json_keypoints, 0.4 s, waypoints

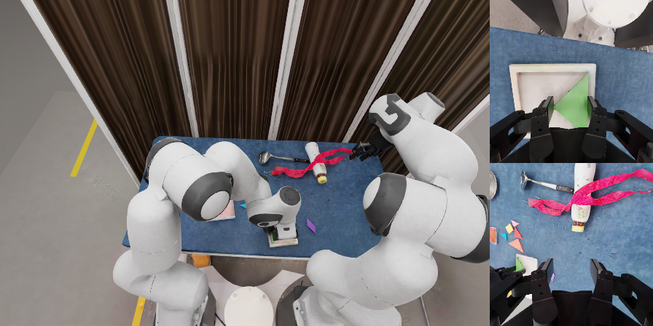R 505 -385 269, 0 35 -94, 28 -90 -33, 50. L 269 -95 31, 0 1 -100, -18 98 1, 45. Camera -127 35 1111, 56 2 -83, 7 -100 2
{"right": {"points": [505.0, -426.6, 382.0, 494.7, -353.2, 281.3, 514.4, -416.6, 257.7]}, "left": {"points": [268.9, -95.9, 150.8, 262.9, -63.3, 31.0, 274.8, -127.0, 30.6]}}

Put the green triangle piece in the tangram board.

{"right": {"points": [505.2, -426.7, 382.0, 494.7, -353.3, 281.2, 514.5, -416.7, 257.6]}, "left": {"points": [269.3, -97.4, 142.5, 267.0, -84.9, 22.5, 271.5, -109.1, 22.5]}}
